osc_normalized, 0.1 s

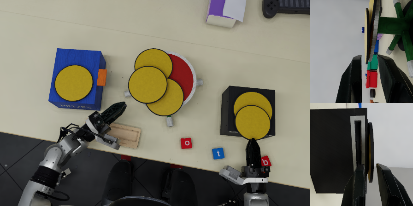R 246 -251 93, 99 15 -1, 1 0 100, 15. L 291 116 102, 73 -68 6, 0 -9 -100, 20. Camera 134 -1 846, 24 4 -97, 16 -99 0

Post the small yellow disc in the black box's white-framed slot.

[0.000, 0.000, 0.000, 0.000, 0.000, 0.000, 0.66, 0.000, 0.000, 0.000, 0.000, 0.000, 0.000, 0.53]
